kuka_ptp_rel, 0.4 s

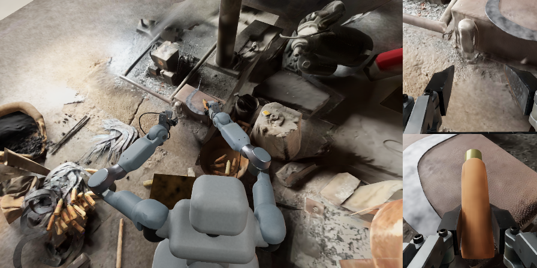R joints 7 89 -50 33 74 -24 8, 835 68 351, 72 33 -61, 42 -91 0, 28. L joints 10 -32 29 -97 -90 32 -34, 680 280 437, 79 -7 -61, -9 -100 -1, 54. Camera -121 39 1639, 50 3 -87, 8 -100 1

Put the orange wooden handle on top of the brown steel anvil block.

R: PTP_REL {A1 -0.04, A2 -0.12, A3 0.05, A4 0.31, A5 0.02, A6 0.01, A7 0.14}
R: GRIP(50.1)
L: GRIP(54.4)
